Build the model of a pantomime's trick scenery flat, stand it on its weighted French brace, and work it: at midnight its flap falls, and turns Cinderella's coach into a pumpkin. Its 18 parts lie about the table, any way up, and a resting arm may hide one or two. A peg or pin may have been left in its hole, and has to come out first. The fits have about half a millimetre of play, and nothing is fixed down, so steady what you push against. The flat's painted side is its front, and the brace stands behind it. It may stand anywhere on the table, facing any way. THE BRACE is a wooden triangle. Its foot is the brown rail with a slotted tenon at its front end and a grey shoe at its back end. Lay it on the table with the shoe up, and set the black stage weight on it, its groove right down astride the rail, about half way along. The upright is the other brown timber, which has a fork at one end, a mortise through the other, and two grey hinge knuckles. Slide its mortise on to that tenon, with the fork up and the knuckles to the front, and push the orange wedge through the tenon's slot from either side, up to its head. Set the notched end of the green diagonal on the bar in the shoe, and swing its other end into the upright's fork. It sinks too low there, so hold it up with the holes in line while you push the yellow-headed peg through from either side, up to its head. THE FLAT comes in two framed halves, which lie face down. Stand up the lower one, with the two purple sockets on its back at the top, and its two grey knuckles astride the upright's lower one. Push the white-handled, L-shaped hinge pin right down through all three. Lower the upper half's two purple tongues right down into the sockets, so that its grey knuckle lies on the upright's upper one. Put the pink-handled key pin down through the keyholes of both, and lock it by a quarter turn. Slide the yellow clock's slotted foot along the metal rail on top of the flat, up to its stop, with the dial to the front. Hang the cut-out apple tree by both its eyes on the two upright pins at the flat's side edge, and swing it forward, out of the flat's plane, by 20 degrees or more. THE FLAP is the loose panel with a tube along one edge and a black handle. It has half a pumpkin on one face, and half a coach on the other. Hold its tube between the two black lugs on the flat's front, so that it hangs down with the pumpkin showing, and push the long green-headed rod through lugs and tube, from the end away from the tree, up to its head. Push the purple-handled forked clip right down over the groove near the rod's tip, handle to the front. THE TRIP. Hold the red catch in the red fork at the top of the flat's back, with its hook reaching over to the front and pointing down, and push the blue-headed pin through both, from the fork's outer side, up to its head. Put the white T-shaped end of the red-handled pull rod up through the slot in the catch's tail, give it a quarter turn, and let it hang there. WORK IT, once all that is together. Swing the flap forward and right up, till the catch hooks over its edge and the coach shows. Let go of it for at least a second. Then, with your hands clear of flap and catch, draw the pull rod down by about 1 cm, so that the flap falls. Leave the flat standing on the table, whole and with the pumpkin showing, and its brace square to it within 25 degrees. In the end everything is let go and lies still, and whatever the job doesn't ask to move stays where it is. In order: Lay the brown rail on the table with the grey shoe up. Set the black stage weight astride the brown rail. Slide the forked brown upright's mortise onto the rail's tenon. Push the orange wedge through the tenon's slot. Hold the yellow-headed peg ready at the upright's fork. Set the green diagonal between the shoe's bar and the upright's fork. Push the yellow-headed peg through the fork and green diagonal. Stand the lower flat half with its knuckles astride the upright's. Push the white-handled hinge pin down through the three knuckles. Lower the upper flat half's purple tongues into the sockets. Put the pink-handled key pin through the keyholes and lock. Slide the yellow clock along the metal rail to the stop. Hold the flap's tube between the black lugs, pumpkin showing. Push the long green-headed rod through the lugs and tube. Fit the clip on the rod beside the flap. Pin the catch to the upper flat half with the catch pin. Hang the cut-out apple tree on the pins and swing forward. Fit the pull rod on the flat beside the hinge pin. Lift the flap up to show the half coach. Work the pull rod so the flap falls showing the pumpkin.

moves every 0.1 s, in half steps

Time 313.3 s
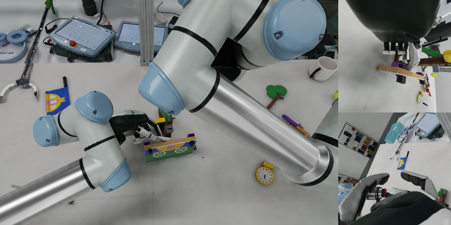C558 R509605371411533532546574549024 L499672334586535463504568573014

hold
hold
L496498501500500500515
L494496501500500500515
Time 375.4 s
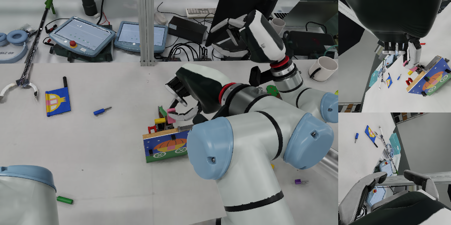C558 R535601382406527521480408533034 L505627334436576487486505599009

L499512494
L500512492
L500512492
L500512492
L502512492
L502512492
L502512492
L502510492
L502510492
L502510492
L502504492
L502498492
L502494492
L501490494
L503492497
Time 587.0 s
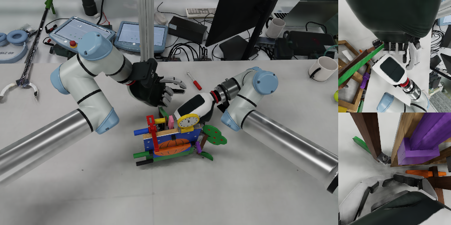C558 R526694338498583444402488485000 L519656378600508498493599512024

R488498499
R490498498
R490498498
R490498500
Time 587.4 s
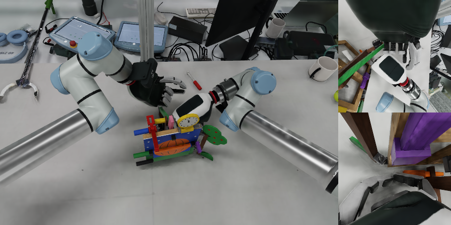C558 R524695338498583444402488486000 L519656378600508498493599512024

R488498499
R488498499
R494498499
R496498501
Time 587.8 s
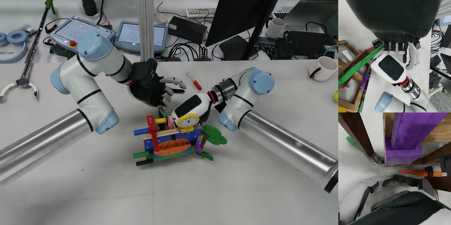C558 R523694337498583444402488485000 L519656378600508498493599512024

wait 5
R496498499
R496500499
R494500499
R494500499
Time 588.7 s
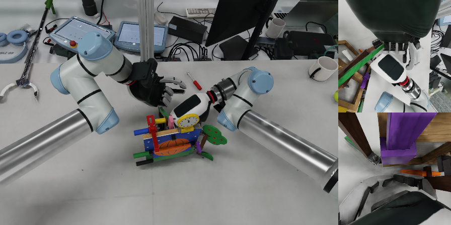C558 R522694337498583444402488485000 L519656378600508498493599512024

R496500499
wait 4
R498502500
R496502499
R496500499
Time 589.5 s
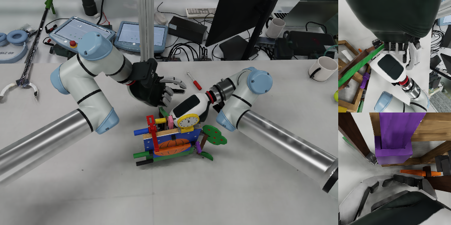C558 R521694337498583444402488485000 L519656378600508498493599512024

hold
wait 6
R514500501 L496502518501494504500
R530500505 L490504535501488506500
R549498509 L478504569502478511500
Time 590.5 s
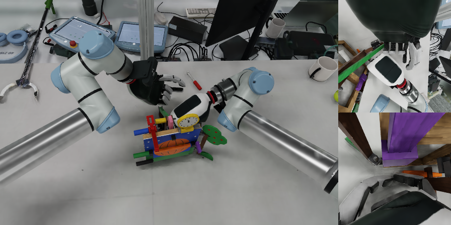C558 R523694337498583444402487485000 L518657382599510503489599512024

R559498513 L471504590501472513500
R555496519504498499500 L460504606502468517500
R550496526510498502500 L456502605504466517500
R543490538518496504531 L455498588505472515500
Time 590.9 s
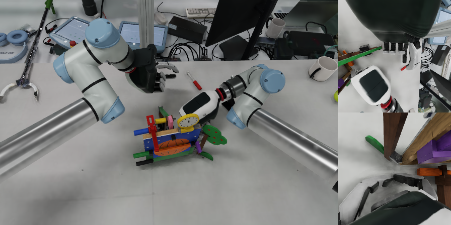C558 R532693341498585447402487484004 L511658400595520523477597510024

R539486546523498507531 L461498573504476511500
R539476562535494510518 L472498549502484509500
R545472572541494511505 L480498534503488507500
R546468586547492511500 L490500516501494504500
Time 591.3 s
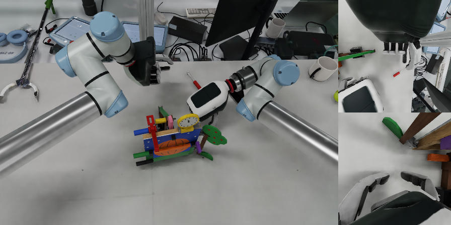C558 R538689352493594467404485477024 L506657409591525533471595509024

R543470592549492511500 L496500507
R537474609555490512500
R534480623559490513500
R524486637560488514500
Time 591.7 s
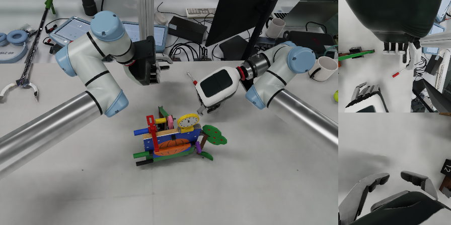C558 R543684372486599500407487466024 L505657409591525533471595509024

R517486641561488512500
R509488633555488510500
R505488622552488508500
R501496597539490507500
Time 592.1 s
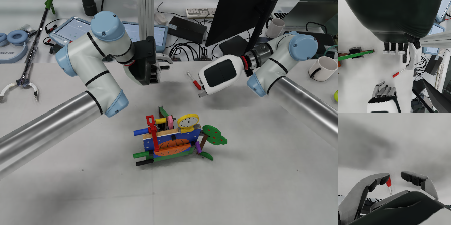C558 R544683393479593529410493456024 L505657409591525533471595509024

R498498582534492504500
R500502553520496502500
R499498541514498501500
R502498519506498501500
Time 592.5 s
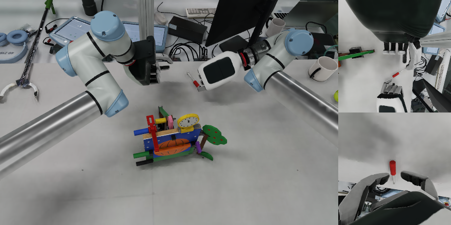C558 R543683404475587543412499452024 L505657409591525533471595509024

R504498511
R505498503
R507500504
R507500504
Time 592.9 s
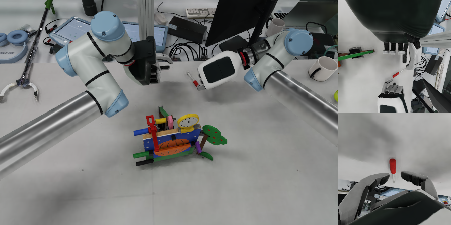C558 R543683405475586544413499451024 L505657409591525533471595509024

R507500504
R503498503
hold
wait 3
R499510504
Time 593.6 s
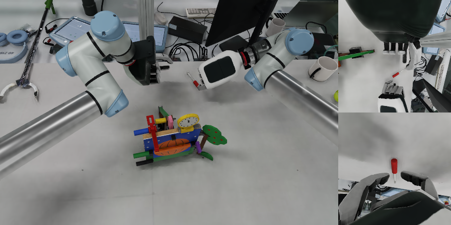C558 R544683405475586544413499452024 L505657409591525533471595509024

R498520508500502498500
R495528511
R492530508502504500500
R492530508
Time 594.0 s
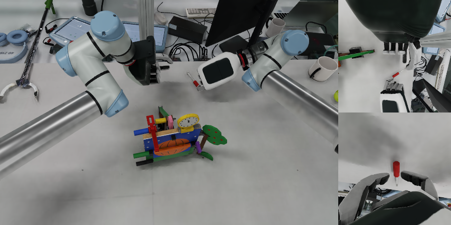C558 R544687407476586545412500453024 L505657409591525533471595509024

R492528508
R494528507
R490522506
R491518504
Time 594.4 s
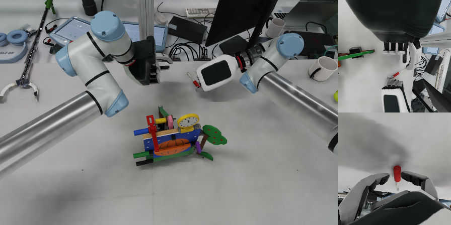C558 R543691409476586545411500453024 L505657409591525533471595509024

R491516502
R494512501
R494510501
R494508501
